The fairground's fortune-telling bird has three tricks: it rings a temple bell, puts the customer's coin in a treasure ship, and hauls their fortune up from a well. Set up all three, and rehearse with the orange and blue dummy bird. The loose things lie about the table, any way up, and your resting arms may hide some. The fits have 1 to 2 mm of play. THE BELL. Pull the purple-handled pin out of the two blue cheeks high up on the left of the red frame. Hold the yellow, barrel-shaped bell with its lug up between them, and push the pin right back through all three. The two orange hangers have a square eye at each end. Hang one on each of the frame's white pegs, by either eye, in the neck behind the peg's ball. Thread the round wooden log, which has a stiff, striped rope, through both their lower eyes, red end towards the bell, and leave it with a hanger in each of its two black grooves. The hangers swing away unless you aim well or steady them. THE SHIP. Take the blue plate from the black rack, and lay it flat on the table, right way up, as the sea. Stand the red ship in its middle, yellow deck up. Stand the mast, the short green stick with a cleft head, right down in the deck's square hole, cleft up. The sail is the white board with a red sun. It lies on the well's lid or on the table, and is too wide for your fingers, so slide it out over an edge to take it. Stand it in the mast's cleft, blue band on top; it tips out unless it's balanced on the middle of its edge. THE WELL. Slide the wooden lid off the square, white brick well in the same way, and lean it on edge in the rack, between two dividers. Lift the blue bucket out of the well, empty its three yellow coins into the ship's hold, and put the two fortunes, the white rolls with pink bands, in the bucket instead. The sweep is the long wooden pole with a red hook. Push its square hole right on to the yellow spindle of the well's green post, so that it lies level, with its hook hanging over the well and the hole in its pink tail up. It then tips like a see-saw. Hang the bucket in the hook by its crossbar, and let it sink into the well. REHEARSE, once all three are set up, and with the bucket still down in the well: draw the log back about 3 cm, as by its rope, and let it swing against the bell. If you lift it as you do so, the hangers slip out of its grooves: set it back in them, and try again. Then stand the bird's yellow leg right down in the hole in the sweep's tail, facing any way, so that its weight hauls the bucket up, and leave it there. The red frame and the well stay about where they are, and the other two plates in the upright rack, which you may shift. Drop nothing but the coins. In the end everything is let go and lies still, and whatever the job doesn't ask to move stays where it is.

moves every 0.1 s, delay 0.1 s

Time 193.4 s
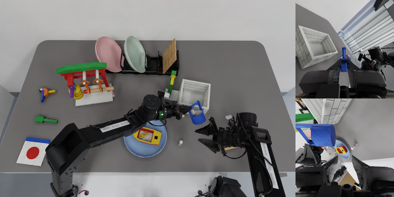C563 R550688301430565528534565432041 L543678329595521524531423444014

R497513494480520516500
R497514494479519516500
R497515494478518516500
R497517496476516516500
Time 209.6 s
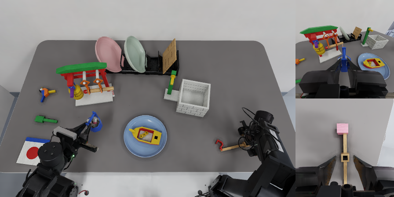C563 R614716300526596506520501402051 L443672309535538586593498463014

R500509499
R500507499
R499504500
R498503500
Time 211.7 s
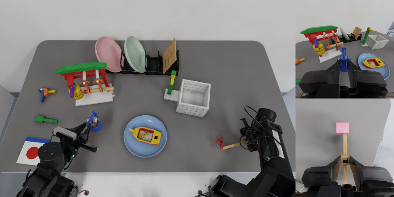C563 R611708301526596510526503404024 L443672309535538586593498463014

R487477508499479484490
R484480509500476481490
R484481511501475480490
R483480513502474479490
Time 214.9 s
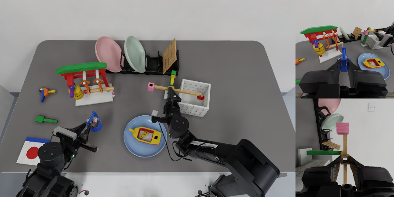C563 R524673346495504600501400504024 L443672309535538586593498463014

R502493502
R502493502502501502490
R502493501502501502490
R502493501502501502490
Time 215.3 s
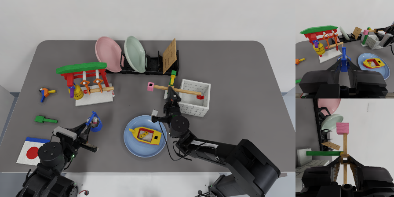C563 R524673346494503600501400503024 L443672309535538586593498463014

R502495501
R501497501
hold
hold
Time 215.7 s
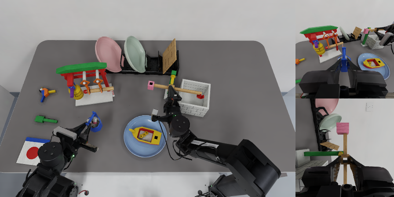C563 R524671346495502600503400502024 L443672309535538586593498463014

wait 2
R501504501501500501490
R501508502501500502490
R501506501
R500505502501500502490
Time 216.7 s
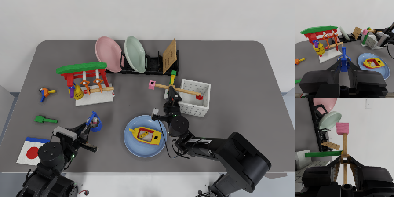C563 R525675348497499600507400500024 L443672309535538586593498463014

R500502504
R499501503
R498500501
hold
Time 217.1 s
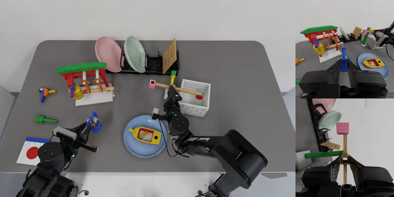C563 R525676349497499600508400499024 L443672309535538586593498463014

hold
hold
hold
hold
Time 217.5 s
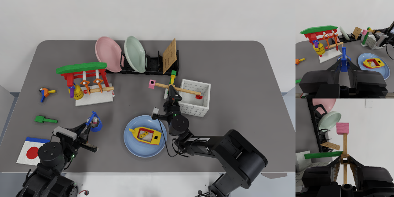C563 R525675349496499600508400499024 L443672309535538586593498463014

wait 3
R499501500
R499501500499499500490
hold
hold
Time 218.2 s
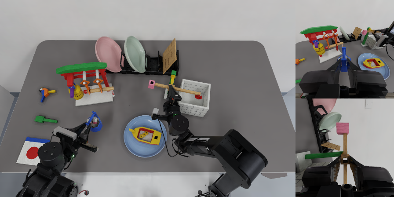C563 R525676349495499600508400499024 L443672309535538586593498463014

hold
hold
hold
R500500501
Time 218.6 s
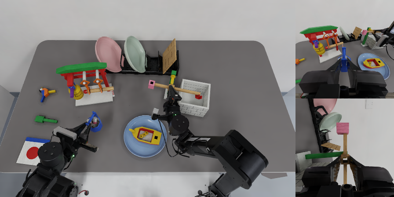C563 R525676349495499600508400500024 L443672309535538586593498463014

R501500502
R501500503
R501499504
R501499506
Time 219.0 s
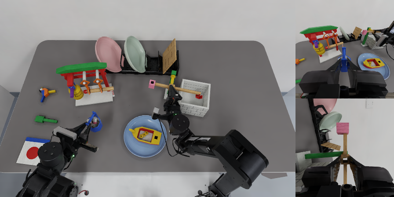C563 R525676350495499600508400500024 L443672309535538586593498463014

R501500507
R501501507
R501501507
R501500506
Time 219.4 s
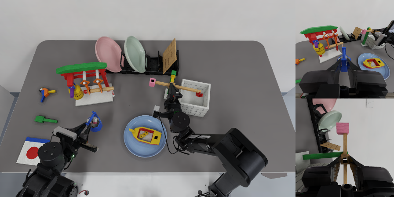C563 R526676352495500600508400500024 L443672309535538586593498463014

R501499505
R501499503
hold
hold
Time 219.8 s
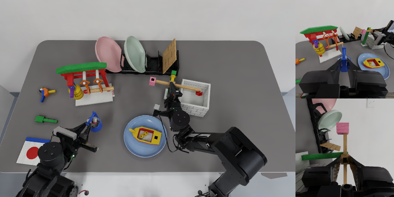C563 R526676354495500600508400500024 L443672309535538586593498463014

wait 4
R501500501
R501499502501501500490
R501499504
R501500506
R502500507
R502499507
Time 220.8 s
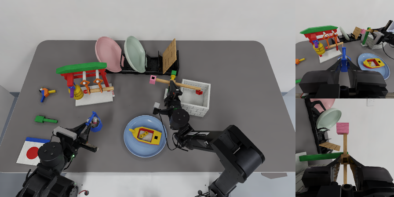C563 R526676356496499600508400499024 L443672309535538586593498463014

R501500505
R501500506
R502500507
R501500506
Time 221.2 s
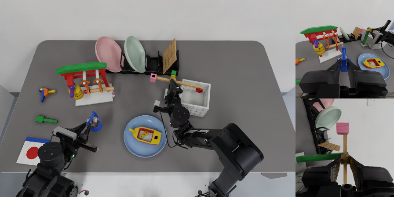C563 R527676358496499600508400499024 L443672309535538586593498463014

R501500506
R501500506
R501500506
R501499505
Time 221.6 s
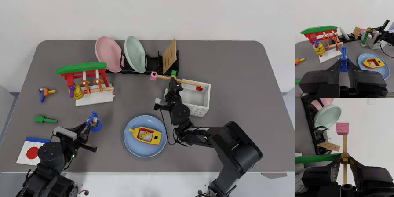C563 R527676360496499600508400499024 L443672309535538586593498463014

R501500503
hold
hold
hold
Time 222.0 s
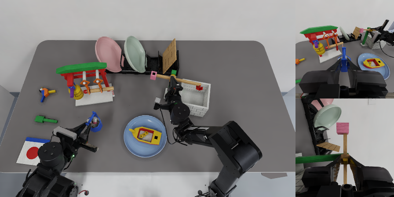C563 R527676361495499600508400499024 L443672309535538586593498463014

R500500501500500500524
R500500501500500500524
R500500501500500500518
R498502499
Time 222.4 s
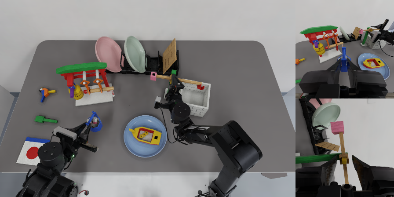C563 R528675362496498600508400499045 L443672309535538586593498463014

R498502499
R499502499
R499502499
R500502495
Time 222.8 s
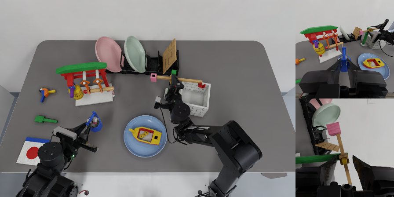C563 R528675362496498600508400499046 L443672309535538586593498463014

R500502490
R501499484
R502497482
R503497484
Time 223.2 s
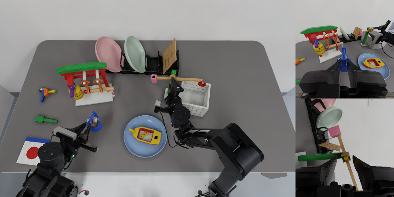C563 R527677357494500600508400500046 L443672309535538586593498463014

R503498488
R502498493
R502498494
R502497493
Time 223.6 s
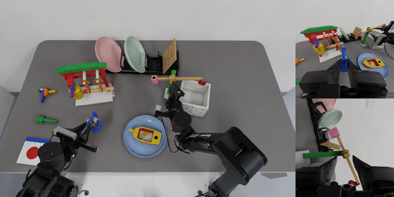C563 R527677353495500600508400500046 L443672309535538586593498463014

R503497492
R503498492
R502498492
R502498494
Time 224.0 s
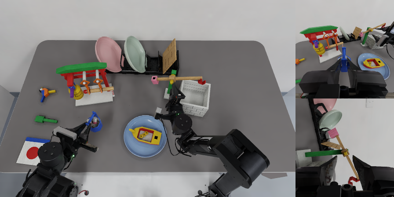C563 R528677350495500600508400500046 L443672309535538586593498463014

R502497497
R502498499
R502498500
R502498500
R502498500
R502498500
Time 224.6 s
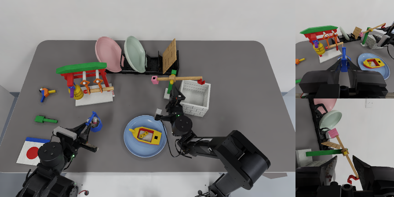C563 R528676349495499600508400500046 L443672309535538586593498463014

hold
hold
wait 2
R498501493497497501493 L505502496501504501490
R495503487495493502493 L510503493501509502490
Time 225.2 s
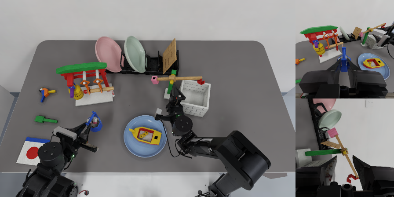C563 R528676349495499600508400499045 L443672309536538586593498462014

R489506477490485504500 L517505487502516504490
R484510470486480505500 L523507482503521506490
R481511465482477507500 L529509477504525507490
R480513463479476507500 L532510475504528507490
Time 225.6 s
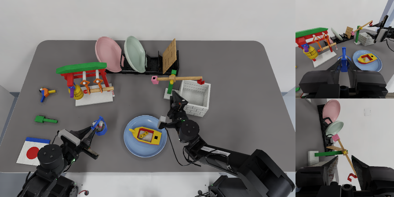C563 R526675339478509597513402512040 L450673305550537578583504444014

R480511462477475508500 L533510474506529506490
R480510462476476508500 L533510473507530506490
R479508462475476508500 L533508473508530504490
R479505462475476509500 L533506473509529503490
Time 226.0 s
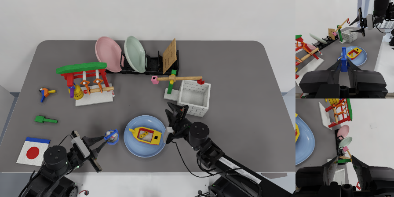C563 R520675325448528581514409540040 L463676296573537558557515419014

R478505460475477509500 L530506475509527502490
R478504459475477509500 L527505478509524501490
R478504458474478509500 L521503483508519500490
R478503458474478509500 L516502486506515500490
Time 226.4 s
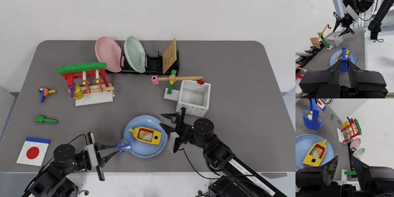C563 R513676312425541552507427568040 L474679287587535535527525407014

R478501457474479510500 L509501492503509500490
R479500457474479510500 L504501496501504500490
R480498459475481509500 L501501498
R480496461476482508500 L501501498
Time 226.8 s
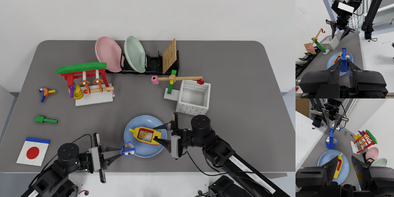C563 R506676297412543518494451587040 L477679285590534528519529406014

R482496468481485507500 L501502498
R483497474485488506500
R486498484491493504500
R490499491495496502500
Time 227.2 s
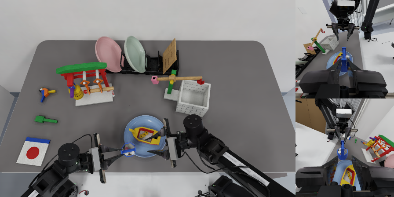C563 R500676287408538494482470593040 L477679285590534528518529406014

R495499495497498501500
R498499497
R499499498
R499499497
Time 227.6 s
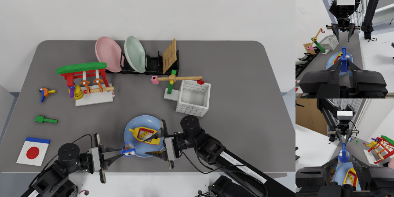C563 R498676286407537492480472594040 L477679285590534527518529406014

R499499497
R500499497
R500499498
R500499498
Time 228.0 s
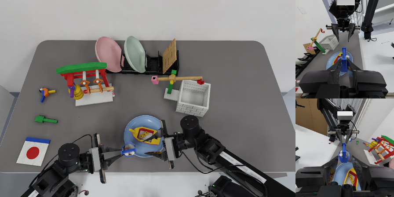C563 R498676286407537491480472594040 L477679285590534527518528406014

hold
hold
hold
hold
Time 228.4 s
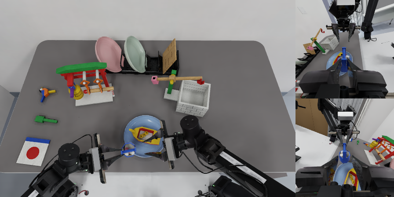C563 R498676285408537490479473594040 L477679285590534527518528406014

R495502499
R491504499
R487506500
R487507501
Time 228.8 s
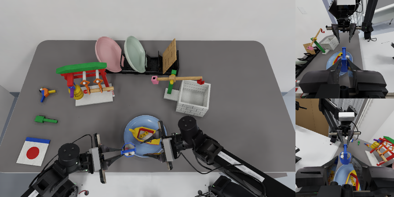C563 R495676284408536489478474594040 L477679285590534527518528406014

R489506502
R490505503501502501500
R492505502
R492504502
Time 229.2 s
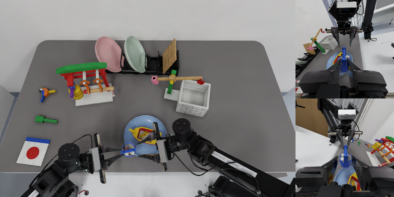C563 R491678284407536489478474594040 L477679285590534527518528406014

R492503502
R495503502
R496502503
R494503503
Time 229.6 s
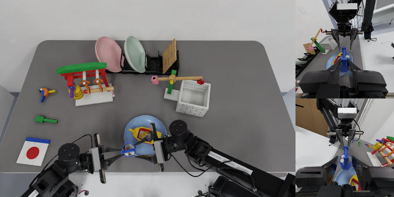C563 R489679283407536489479473594040 L477679285590534527518528406014

R495502502
R498500503
R499499503501501500460
R500500503501501500460
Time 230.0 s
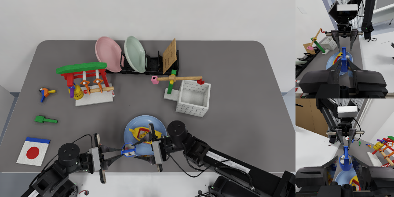C563 R488680283407536489479474594032 L477679285590534527518528406014

R500501503501501500476
R500501501500500500487
R500501501500500500487
R500501501501501500487
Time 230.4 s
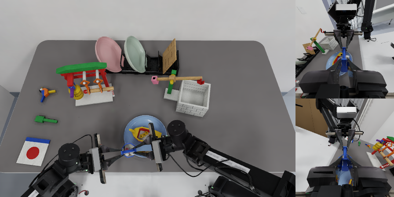C563 R487679284407536489479473594014 L477679285590534527517528406014

hold
hold
hold
hold
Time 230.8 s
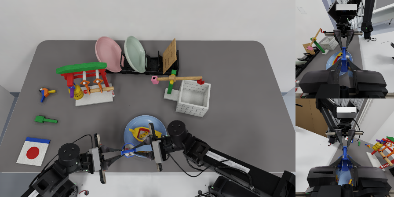C563 R487679284407535490479473594014 L477679285590534527517529406014

L500499501500500499522
L500499501500500499522
L500500500500500500517
L499502498
L499503499
